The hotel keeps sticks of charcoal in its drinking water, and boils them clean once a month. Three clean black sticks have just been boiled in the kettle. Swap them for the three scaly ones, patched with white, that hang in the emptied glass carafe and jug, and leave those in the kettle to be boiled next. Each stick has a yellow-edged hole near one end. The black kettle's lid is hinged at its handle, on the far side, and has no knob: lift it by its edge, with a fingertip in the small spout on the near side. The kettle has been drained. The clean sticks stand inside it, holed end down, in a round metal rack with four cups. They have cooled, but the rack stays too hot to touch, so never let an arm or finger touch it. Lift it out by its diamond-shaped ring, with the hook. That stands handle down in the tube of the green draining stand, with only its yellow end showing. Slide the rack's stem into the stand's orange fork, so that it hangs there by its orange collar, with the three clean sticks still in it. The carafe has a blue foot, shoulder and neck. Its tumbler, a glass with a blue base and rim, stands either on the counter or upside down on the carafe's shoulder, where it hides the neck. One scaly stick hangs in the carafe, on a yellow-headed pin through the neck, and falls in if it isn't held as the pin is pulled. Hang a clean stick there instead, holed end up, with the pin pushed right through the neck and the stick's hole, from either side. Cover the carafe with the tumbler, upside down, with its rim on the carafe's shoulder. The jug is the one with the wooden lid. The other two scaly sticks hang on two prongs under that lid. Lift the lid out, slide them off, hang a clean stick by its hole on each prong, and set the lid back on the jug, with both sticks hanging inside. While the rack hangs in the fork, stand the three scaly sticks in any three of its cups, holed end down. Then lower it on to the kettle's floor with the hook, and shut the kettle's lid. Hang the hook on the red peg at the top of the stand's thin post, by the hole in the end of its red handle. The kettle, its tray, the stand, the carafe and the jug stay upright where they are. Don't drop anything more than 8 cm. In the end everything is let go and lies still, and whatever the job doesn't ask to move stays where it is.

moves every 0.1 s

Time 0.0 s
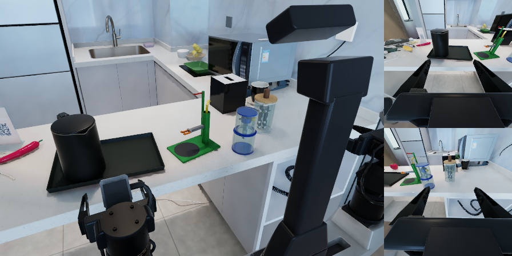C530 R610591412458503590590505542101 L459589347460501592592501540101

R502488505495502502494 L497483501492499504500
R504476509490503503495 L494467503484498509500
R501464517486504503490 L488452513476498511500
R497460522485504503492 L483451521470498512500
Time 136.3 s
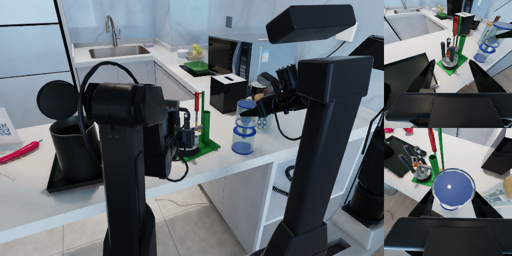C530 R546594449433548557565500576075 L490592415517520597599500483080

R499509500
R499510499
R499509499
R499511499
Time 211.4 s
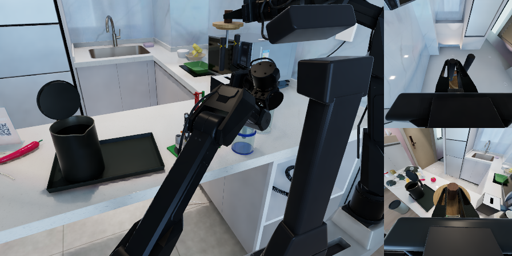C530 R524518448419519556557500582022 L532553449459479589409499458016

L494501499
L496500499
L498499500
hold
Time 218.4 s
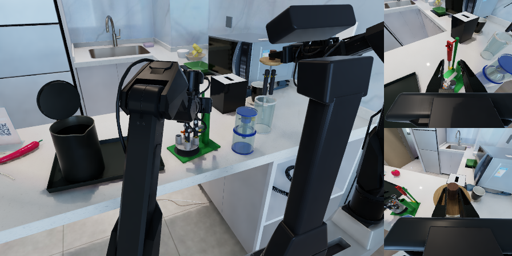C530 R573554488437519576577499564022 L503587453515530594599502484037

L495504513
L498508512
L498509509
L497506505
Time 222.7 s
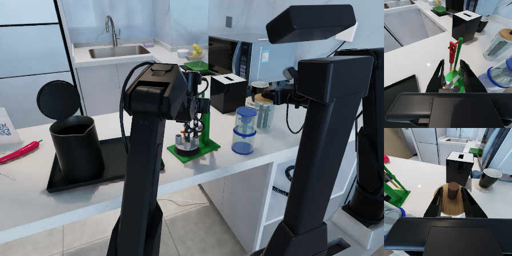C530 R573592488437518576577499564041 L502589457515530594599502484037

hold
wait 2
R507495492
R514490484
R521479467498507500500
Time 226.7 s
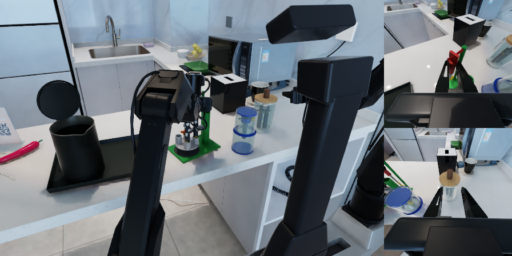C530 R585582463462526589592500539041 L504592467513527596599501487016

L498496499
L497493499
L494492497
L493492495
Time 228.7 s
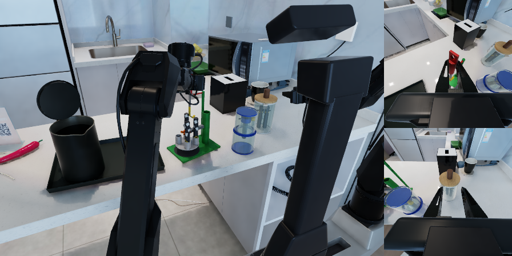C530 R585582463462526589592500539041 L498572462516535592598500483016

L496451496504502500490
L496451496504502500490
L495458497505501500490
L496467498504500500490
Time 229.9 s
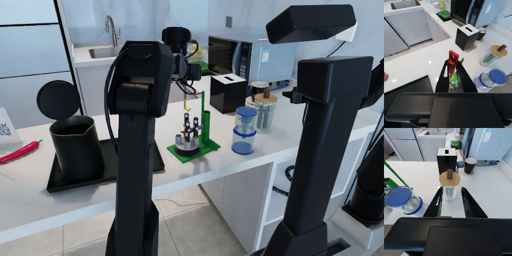C530 R585582463462526589592500539041 L494562453512534593599499488016

L490477466506496498490
L489478466506496499490
L491484468506496499490
L492490470506496499490
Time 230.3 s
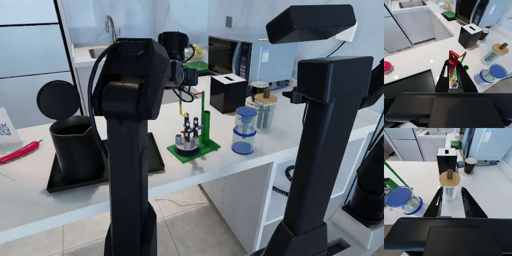C530 R585582463462526589592500539041 L490564443506533594600499494016

L495494480505499499490
L498494489505500499490
L498489494505500499490
L498485494504500499490
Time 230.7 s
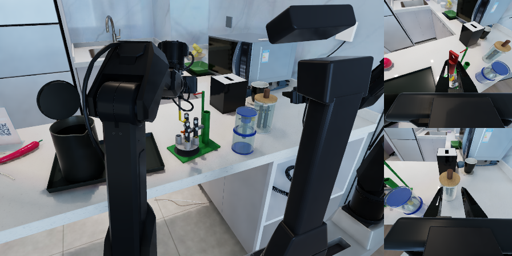C530 R585582463462526589592500539041 L489567441505532594600499495016

L498483495504500499490
L498482495504500500490
L498483495504500500490
L498483495504500499490
L498485496504500499490
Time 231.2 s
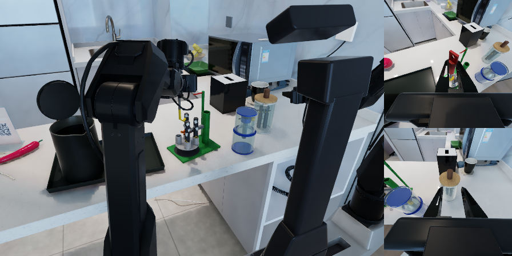C530 R585582463462526589592500539041 L489565440505531595600498495016

L499490497
L499496499
hold
hold
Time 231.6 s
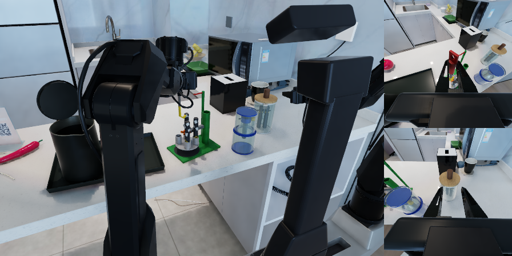C530 R585582463462526589592500539041 L489563439505529596600498495016

hold
L499507501500503501490
L498514502500506501490
L495523503500507502490
L494529504500508502490
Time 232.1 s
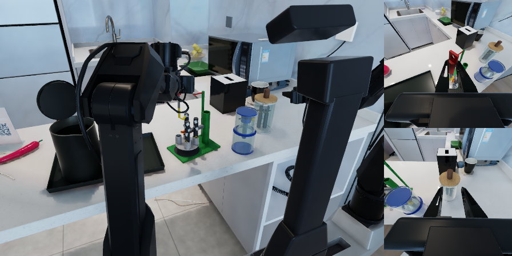C530 R585582463462526589592500539041 L489565439514525596599500485016

L495530504499505501490
L497531505497502501490
L500529504496501501490
L501526504497500501490
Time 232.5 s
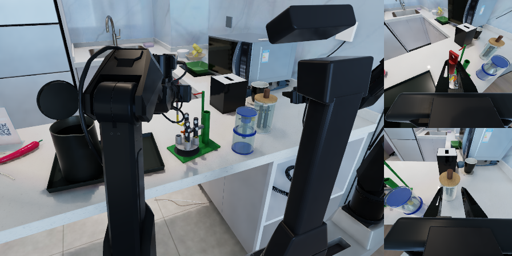C530 R585582463462526589592500539041 L488571440517525595598500482016

L501520503
L501516503497500500490
L504511505
L507509507
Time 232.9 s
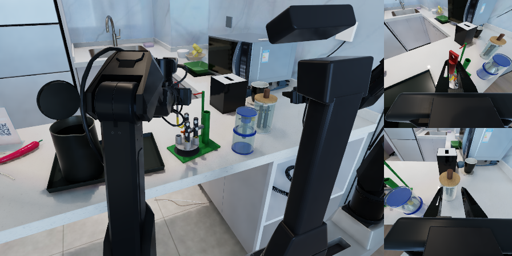C530 R585582463462526589592500539041 L488573440517525595598500482016

L509511508497500500490
L511511508
L510510508497500500490
L509509507497500500490
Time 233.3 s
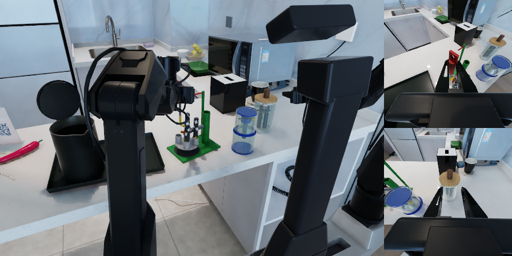C530 R585582463462526589592500539041 L490573442517526595598500483016

L510508507
L510507507
L508504506
L506502504
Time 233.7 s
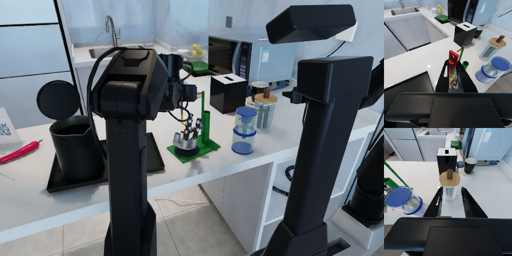C530 R585582463462526589592500539041 L491572443516526595599500483016

L504501503
L504501502
L503499501
L503498501
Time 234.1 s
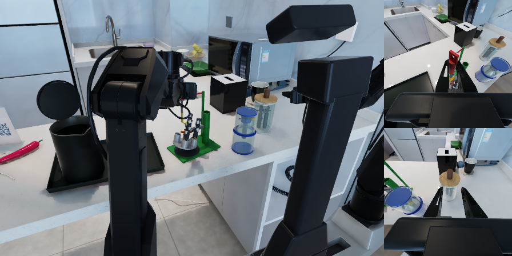C530 R585582463462526589592500539041 L491571444516528595599500483016

L499500499
L496500496
L493500494
L491498493
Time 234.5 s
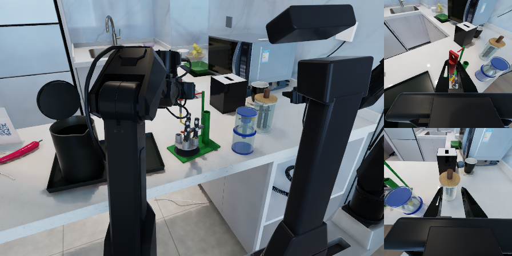C530 R585582463462526589592500539041 L490571443517528595598500482016

L491497493
L491497493
L488497492
L487497490
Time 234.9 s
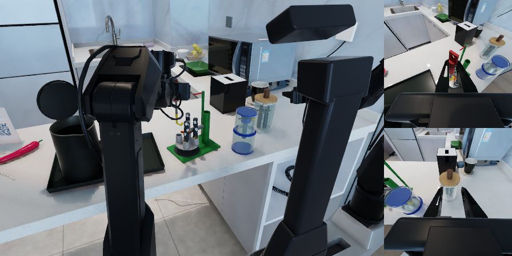C530 R585582463462526589592500539041 L486570440517528594598499482016

L486496490
L486495490
L489495492
L491496493
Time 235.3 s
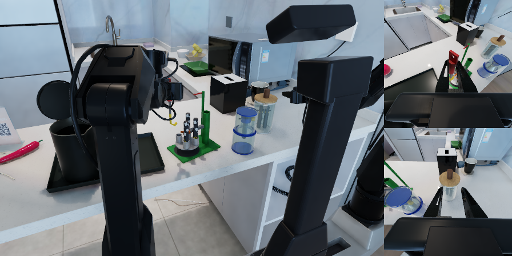C530 R585582463462526589592500539041 L482568437517527595598500482016

L496499496
L498500498
hold
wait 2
L505506502
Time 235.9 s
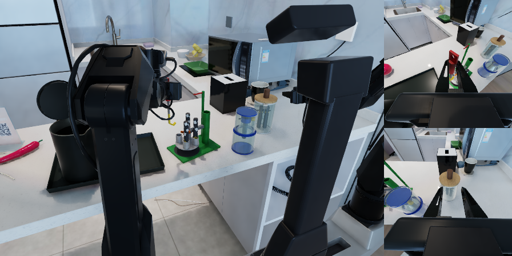C530 R585582463462526589592500539041 L481568436517527595598500483016

L509511505499501501490
L516519509
L520526513
L518530512497501500490
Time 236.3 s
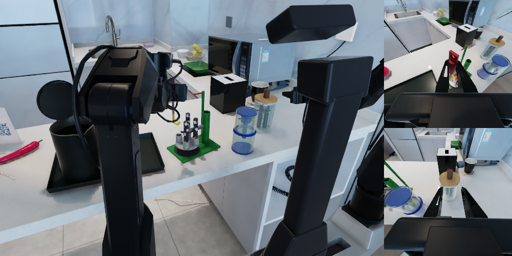C530 R585582463462526589592500539041 L485570438517524595598501482016

L514528510496501500490
L508520507497501500490
L506514505
L504512504
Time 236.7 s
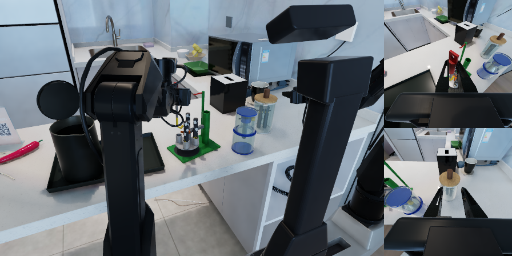C530 R585582463462526589592500539041 L487573440518525595598501481016

L503511503
L503511503
L503511503
L503509502
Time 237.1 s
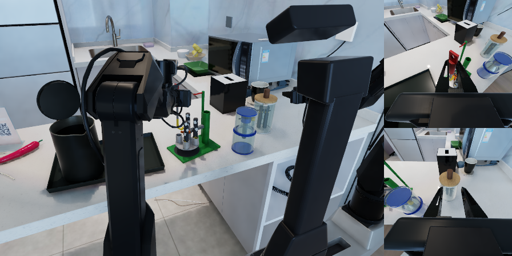C530 R585582463462526589592500539041 L488575440518526595598501481016

L502505501
hold
hold
hold
L503500503
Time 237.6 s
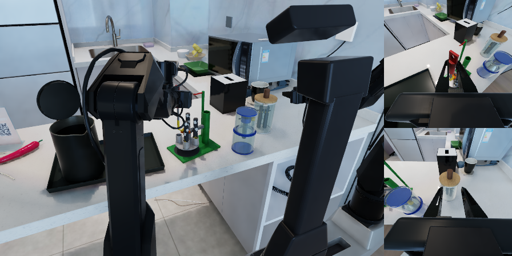C530 R585582463462526589592500539041 L488576440518527594598500481016

L506499505
L508500506
L507499507
L507499506
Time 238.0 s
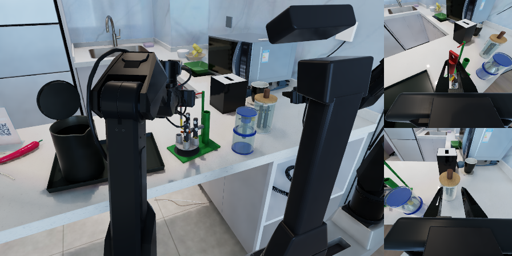C530 R585582463462526589592500539041 L491576442518527594598500481016

L506498505
L506497505
L506495505
L503495502
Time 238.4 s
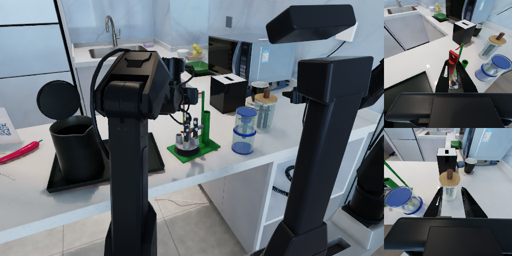C530 R585582463462526589592500539041 L493575444519527594598500481016

L501494500
L499493500
L498491500
L498490499
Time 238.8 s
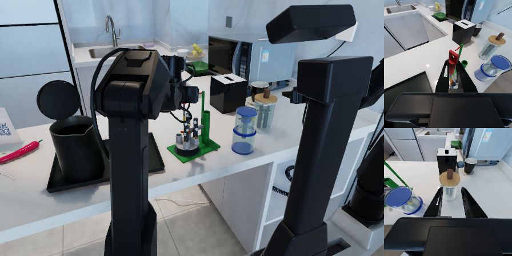C530 R585582463462526589592500539041 L493574444519528594598500481016

L497489498
L497489497
L497487497
L496487497
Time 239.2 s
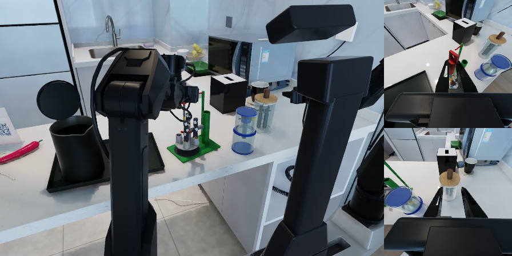C530 R585582463462526589592500539041 L493574444519530594598500480016

L496487497
L496487497
L496488497
L496488497
L496488497
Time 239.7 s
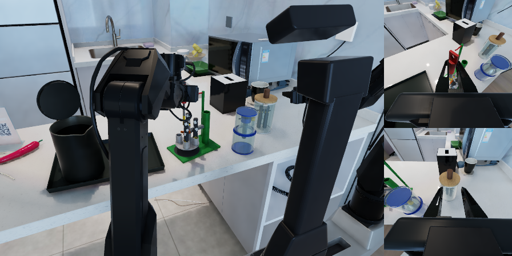C530 R585582463462526589592500539041 L493573444518530594598500481016

L497490498
L499494499
L500496499
L500497500
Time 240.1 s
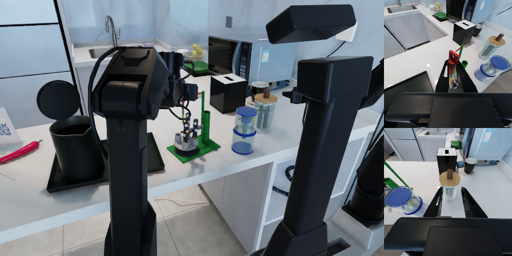C530 R585582463462526589592500539041 L492572444518529594598500481016

L500497500
L500497500
L500497500
L500498500
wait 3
L499497499
L498495498
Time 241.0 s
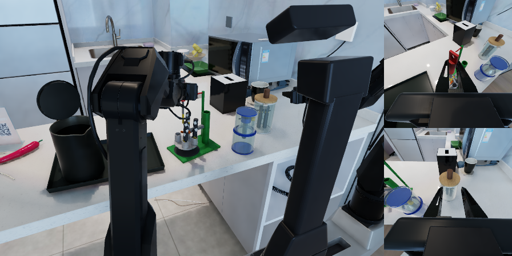C530 R585582463462526589592500539041 L492572443518529594598500481016

L494495496
L490497494
L488499492
L488501491
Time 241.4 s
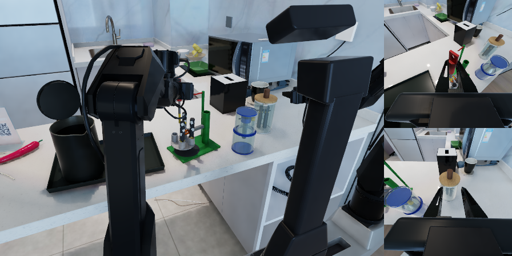C530 R585582463462526589592500539041 L489571441518529594598500481016

L487499491
L485497490
L483496489
L483496488
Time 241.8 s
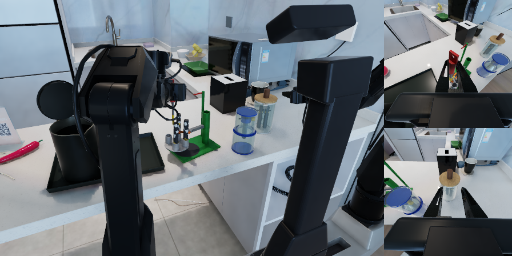C530 R585582463462526589592500539041 L484570438518528594598500481016

L487497490
L491498492
L496500496
L498502498
